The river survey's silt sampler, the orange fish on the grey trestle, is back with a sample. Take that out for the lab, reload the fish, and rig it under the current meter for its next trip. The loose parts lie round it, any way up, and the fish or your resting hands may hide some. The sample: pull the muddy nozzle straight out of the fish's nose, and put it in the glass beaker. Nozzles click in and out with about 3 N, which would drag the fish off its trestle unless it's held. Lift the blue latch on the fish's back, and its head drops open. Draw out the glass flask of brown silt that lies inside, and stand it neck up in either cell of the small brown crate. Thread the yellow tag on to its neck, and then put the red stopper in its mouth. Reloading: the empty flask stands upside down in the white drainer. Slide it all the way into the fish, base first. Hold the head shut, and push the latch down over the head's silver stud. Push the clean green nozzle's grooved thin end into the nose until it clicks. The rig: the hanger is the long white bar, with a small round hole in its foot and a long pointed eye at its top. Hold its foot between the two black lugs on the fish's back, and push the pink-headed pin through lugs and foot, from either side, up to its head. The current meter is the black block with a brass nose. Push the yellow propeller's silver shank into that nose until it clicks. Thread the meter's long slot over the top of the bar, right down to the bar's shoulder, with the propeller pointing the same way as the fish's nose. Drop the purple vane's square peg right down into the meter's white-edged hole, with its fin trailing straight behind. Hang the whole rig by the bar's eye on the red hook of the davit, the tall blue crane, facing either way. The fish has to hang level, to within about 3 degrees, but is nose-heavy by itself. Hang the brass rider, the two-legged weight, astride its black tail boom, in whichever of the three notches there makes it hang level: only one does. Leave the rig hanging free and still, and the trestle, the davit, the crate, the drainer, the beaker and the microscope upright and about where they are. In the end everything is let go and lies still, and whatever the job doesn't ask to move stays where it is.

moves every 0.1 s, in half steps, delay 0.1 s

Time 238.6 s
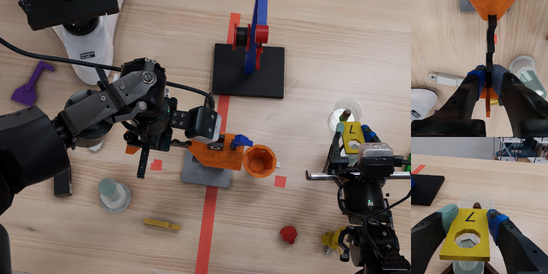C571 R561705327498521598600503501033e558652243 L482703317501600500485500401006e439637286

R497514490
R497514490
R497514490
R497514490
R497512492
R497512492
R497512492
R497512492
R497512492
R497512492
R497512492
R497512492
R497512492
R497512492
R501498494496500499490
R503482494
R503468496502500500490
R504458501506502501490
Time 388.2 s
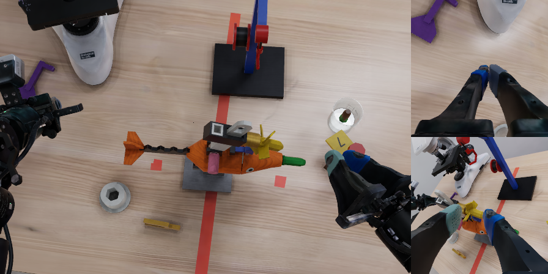C571 R542661302449527582577557529026e546652209 L435708338506578562596479517000e434656252

L419568542507474537500
L435554530503480528500
L454540522502486520500
L477522509501492510500
L496510500
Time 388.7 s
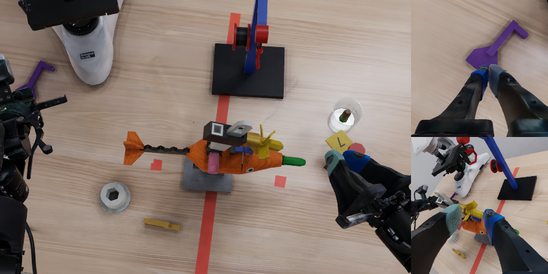C571 R542661302449527582577557529026e546652209 L420718345480573566595499531000e438655262

hold
hold
hold
hold
hold
hold
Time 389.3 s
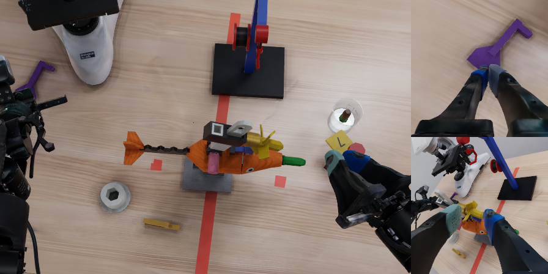C571 R542661302449527582577557529026e546652209 L420719345479573565595499532000e439655264

hold
L500510502
L500518504
L504520503
L504512501
L502512502
L500514502
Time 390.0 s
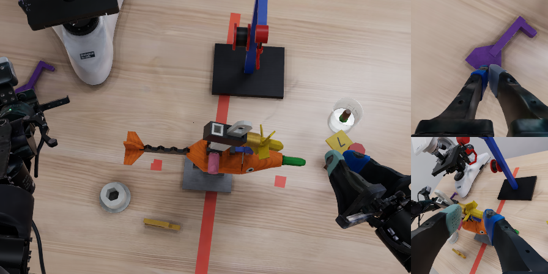C571 R542661302449527582577557529026e546652209 L420723346478573565595500532000e440654267

L502512502
L502512500
L502512500
L502508500
L502504500
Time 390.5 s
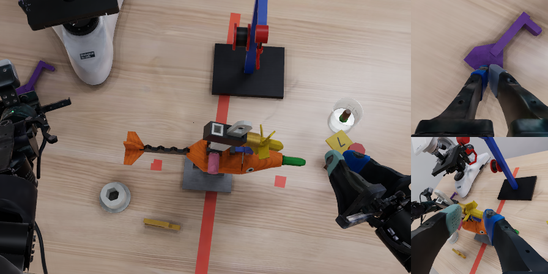C571 R542661302449527582577557529026e546652209 L420725346478573565595500532000e441652271

hold
L504502500
L504502498
hold
hold
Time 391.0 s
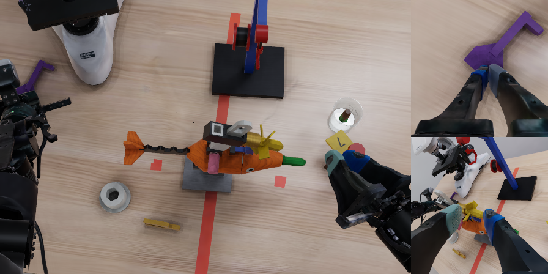C571 R542661302449527582577557529026e546652209 L420725347478572565595499532000e442652271

hold
hold
hold
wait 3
L500502500
L500504498
